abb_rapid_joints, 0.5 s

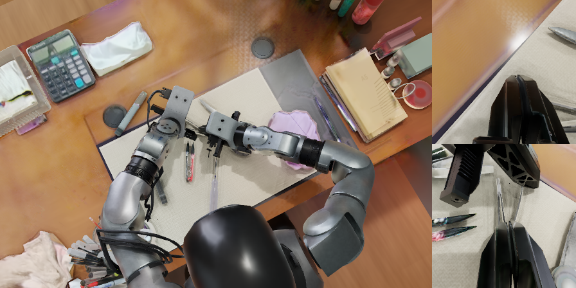R joints -41 -46 50 -2 48 16 5, 317 -47 23, 58 62 -53, 73 -68 -1, 0. L joints -87 24 -84 37 -82 37 4, 380 -18 15, 44 -38 -81, -72 -69 -6, 0. Camera 107 15 944, 18 -8 -98, -42 -91 0
T_ROB_R: MoveAbsJ [-41.4,-46.0,50.0,-1.6,47.5,15.7,5.2], vmax, fine, tool0;
T_ROB_R: g_MoveTo 0.0;
T_ROB_L: MoveAbsJ [-86.8,23.8,-83.8,36.8,-82.1,36.5,4.1], vmax, fine, tool0;
T_ROB_L: g_MoveTo 0.0;

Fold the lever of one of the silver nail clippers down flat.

T_ROB_R: MoveAbsJ [-41.0,-46.0,50.9,-1.5,47.5,16.7,4.9], vmax, fine, tool0;
T_ROB_L: MoveAbsJ [-83.4,33.6,-83.4,22.0,-83.8,36.7,9.1], vmax, fine, tool0;
